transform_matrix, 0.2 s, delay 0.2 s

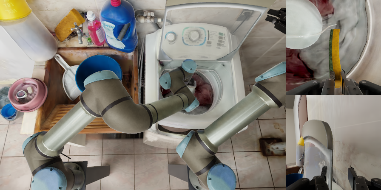R 677 -609 352, 44 90 -2, 90 -44 -5, 40. L 469 -247 -114, -16 7 -98, -98 9 16, 12. Camera 73 -22 991, 34 -2 -94, -2 -100 1
right matrix: 0.055 0.897 0.439 0.677 -0.001 -0.440 0.898 -0.609 0.999 -0.049 -0.023 0.352; gripper: 0.040
left matrix: -0.100 -0.982 -0.158 0.469 -0.994 0.090 0.069 -0.247 -0.054 0.164 -0.985 -0.114; gripper: 0.012

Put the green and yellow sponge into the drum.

right matrix: 0.055 0.897 0.439 0.677 -0.001 -0.440 0.898 -0.609 0.998 -0.050 -0.023 0.352
left matrix: -0.099 -0.982 -0.160 0.469 -0.994 0.089 0.069 -0.246 -0.053 0.166 -0.985 -0.151; gripper: 0.000
